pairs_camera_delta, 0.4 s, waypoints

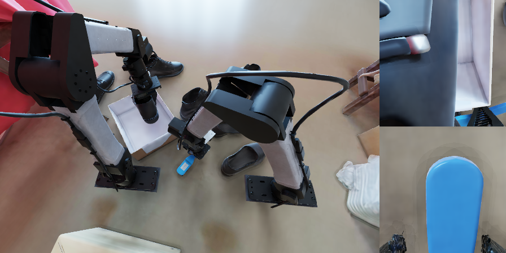R 30 109 712, 6 39 92, 77 57 -29, 46. L -145 -96 639, 16 59 79, 92 -38 10, 8. Camera 714, -3 -46 -89

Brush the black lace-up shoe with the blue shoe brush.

R: position x=+6 y=-35 z=-81 rotation rx=-0.7 ry=+0.5 rz=-0.2 grip=+1 | L: position x=+3 y=+16 z=+45 rotation rx=-0.9 ry=+0.1 rz=+0.6 grip=-8
